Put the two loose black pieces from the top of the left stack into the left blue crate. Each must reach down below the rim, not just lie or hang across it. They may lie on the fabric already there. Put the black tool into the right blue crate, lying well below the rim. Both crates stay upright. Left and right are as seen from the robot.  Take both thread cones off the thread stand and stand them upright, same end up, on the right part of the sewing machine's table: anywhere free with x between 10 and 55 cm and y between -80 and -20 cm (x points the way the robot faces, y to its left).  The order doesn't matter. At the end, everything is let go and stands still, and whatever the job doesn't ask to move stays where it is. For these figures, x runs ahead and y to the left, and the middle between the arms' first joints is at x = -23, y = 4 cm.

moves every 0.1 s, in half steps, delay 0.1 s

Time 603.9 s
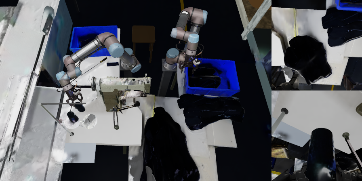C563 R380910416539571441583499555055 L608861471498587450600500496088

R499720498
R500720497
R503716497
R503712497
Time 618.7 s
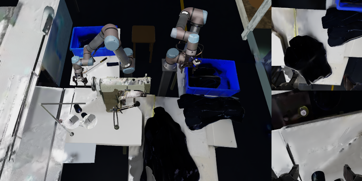C563 R364958496500591459595487473087 L608861471498587450600500496088

R573524720551576483500
R577530718547574481500
R583540713541570480500
R588546709538568480500
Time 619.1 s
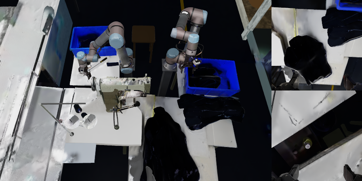C563 R372961523497598480581490442087 L608861471498587450600500496088

R592554705534564478500
R597560702531560478500
R600568696526556478500
R603572691523554478500
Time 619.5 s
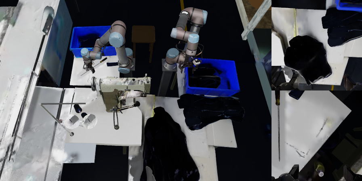C563 R383967548503600495561494421087 L608861471498587450600500496088

R607580685517552477500
R611586681514550477500
R614590679512548477500
R615592676510548478500
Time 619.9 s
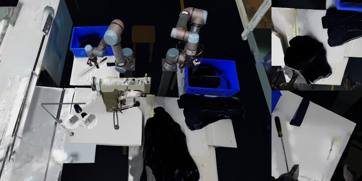C563 R395977571512599501542496409087 L608861471498587450600500496088

R616598672510546478500
R615604667510544478500
R613622653509540479500
R613636640507536481500
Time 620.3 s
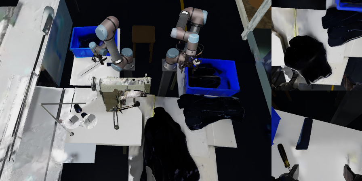C563 R409989592521598503523498403087 L608861471498587450600500496088

R602648610505530485500
R593656584504522489500
R573636554502514493500
R554616532502508496500
